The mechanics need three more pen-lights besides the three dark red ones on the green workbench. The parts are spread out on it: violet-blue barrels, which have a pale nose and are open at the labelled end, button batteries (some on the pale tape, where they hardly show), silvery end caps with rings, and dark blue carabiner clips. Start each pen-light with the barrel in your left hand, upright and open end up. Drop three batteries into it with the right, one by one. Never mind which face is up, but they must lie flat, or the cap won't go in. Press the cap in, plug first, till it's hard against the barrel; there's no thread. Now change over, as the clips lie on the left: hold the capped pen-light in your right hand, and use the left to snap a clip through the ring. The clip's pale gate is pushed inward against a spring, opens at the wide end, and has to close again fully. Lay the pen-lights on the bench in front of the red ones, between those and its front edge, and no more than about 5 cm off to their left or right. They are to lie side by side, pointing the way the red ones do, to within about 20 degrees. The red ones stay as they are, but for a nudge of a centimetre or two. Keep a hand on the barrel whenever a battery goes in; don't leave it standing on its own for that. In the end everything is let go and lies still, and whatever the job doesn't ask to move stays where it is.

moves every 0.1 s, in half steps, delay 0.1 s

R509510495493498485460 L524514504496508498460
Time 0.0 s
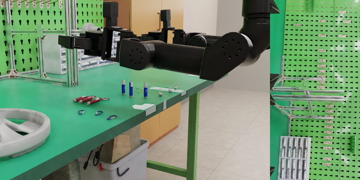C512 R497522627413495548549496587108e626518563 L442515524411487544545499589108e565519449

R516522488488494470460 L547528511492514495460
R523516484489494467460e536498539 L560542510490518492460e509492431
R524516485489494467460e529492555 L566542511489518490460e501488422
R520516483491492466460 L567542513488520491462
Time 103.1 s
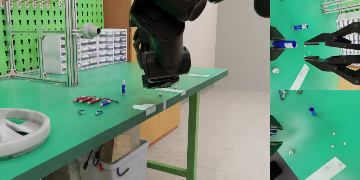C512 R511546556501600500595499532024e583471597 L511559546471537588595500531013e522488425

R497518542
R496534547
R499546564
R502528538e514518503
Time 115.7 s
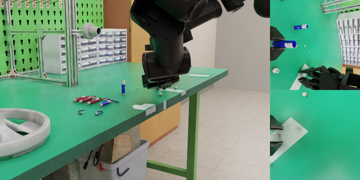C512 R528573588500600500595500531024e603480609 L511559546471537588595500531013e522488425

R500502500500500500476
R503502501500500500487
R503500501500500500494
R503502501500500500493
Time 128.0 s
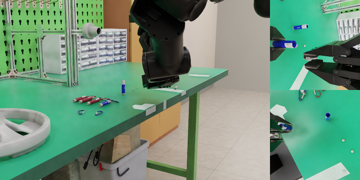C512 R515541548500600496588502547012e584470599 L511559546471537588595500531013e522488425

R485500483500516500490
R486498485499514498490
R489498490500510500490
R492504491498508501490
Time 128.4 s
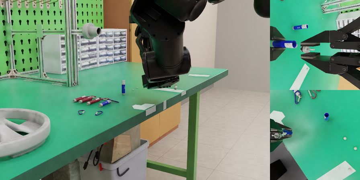C512 R512541545501600496593501536012e582471595 L511559546471537588595500531013e522488425

R493508493498506501490
R493510493500506500490
R495506496
R496502498
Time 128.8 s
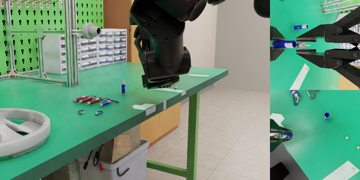C512 R511543544501600496595501532012e581472593 L511559546471537588595500531013e522488425

hold
hold
hold
R499502498
R499504498
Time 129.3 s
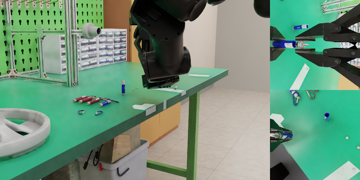C512 R511543544500600496595501532012e580472593 L511559546471537588595500531013e522488425

R501506497501500502490
R502506499
R502504499
R500500500
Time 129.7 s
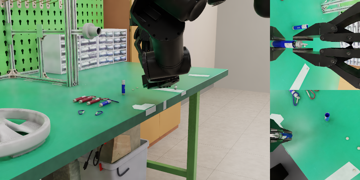C512 R511544543500600496595501532012e581473592 L511559546471537588595500531013e522488425

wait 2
R500504500
R500508500
R500512500
R500512500
R501512502
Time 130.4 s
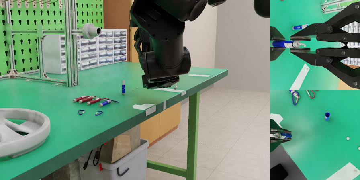C512 R511545543500600496595502532012e581473592 L511559546471537588595500532013e522488425

R503514501
R503512501 L501496502
R504508502 L501496502
R502506503 L501496502
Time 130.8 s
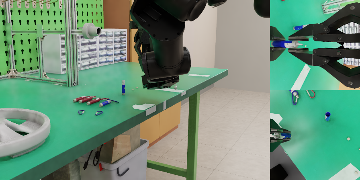C512 R511547543499600496595502532012e581474592 L511559545471538588595500532013e522488425

R501504502 L501496502
R502504503 L502496503
R502506503 L502496503
R502506503 L501496502
R502504503
R502502503
R502498503
R502498503500502500515
R501500502501502502515
R501502502500500500512
L497510495
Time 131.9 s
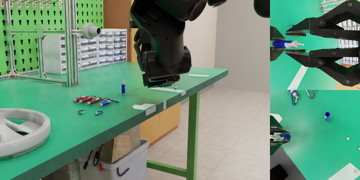C512 R511546543499600497595502531023e581474592 L511558546471536589595499531013e522488425

L497510495
L498508497
L499504498
R501472502501498502500
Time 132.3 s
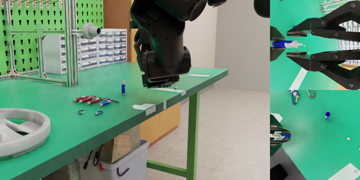C512 R511546543499600496595502532026e581474592 L511559546471537588595500531013e522488425

R499446503500498504500
R497456507503488517500
R502482511507478526500
R511500510507476526500
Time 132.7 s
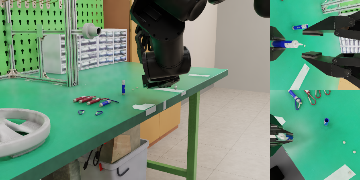C512 R511540544493600497593507535026e582471595 L511559546471537588595500531013e522488425

R511502510507476526500
R510500513508476528500e530480540 L500500500500508500490
R512500512507476526500e530478538 L501500502500516500490
R511498514510476527500 L492498498501518502490
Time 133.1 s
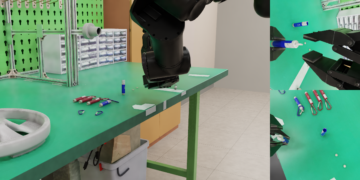C512 R512540545473596499582524552026e589470603 L512559546474537589596499529013e521488425

R510502513507476526500 L490496499501518502490
R513504510507476526500 L490498499501518502490
R511502514509476525500 L493496500501520502490
R513504510509476525500 L493498500501520502490
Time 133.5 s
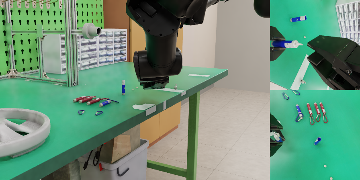C512 R513539547451587497563538568026e597468611 L513559546489537592599498513013e520486425

R512502512507478526500 L490496499501518502490
R515506509506476525500 L491498501501518502490
R512504512507476526500 L494496501501518502490
R508508509509478525500 L494496501501518502490
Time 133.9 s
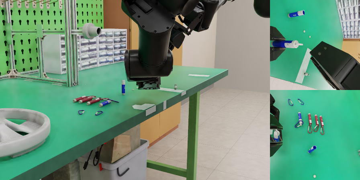C512 R515539549435575490540545580026e604468615 L512559546502537593600498498013e518485426

R506512506507478524500e535514511 L495496503501520502490
R506514501506476525500e533518508 L493498504501520502490
R505516504506478525500 L493496504501518502490
R504518502509478525500 L494496501501518502490
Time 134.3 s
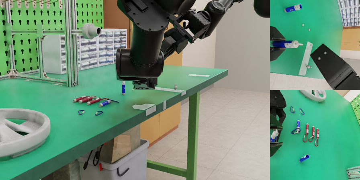C512 R514539549424563482518547586026e611469618 L513559546515536592599498485013e517485428

R502518503509480525500 L497496502503520501490
R504518502506480525500 L495498503503520501490
R504516502506478525500 L493498504501518502490
R502516503509478525500 L492496502501518502490
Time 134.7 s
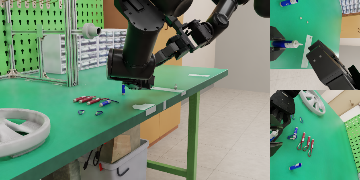C512 R514541548416545469491543590026e614472618 L513559546530535589595498469013e516485433

R500516504509478525500 L495496503501520502490
R501518502507478526500 L493498504501518502490
R502516499507478526500 L493496504503518501490
R502518496507478524500 L493496504503520501490
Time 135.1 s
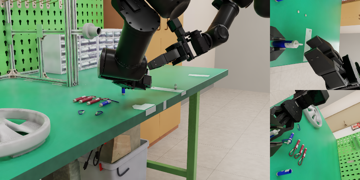C512 R514543548415529457467534588026e616476616 L513560545543535583589498455013e515486438

R500516496507476526500 L491496505501518502490
R498514497507476526500e500540477 L491494505501518502490
R499516498507478526500e498542473 L493494504503518501490
R497512499505480527500 L491496505503518501490
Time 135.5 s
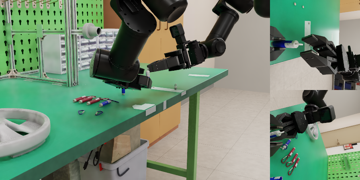C512 R515545547420515443446521581026e615483613 L514560545555534576582498442013e515488445

R498516497507478526500 L493496504503518501490
R497514495507478526500 L491496505501510502490
R497512495508478528500 L491496505
R497508495505488516500 L495496503
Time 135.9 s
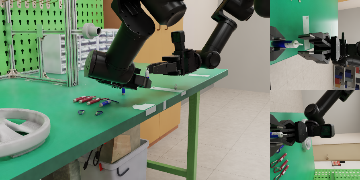C512 R515546547429503430430504571026e612490606 L513559545562534571576498435013e516490451

R495506496 L497496502
R497500495 L497496502
R498498497 L497498502
hold
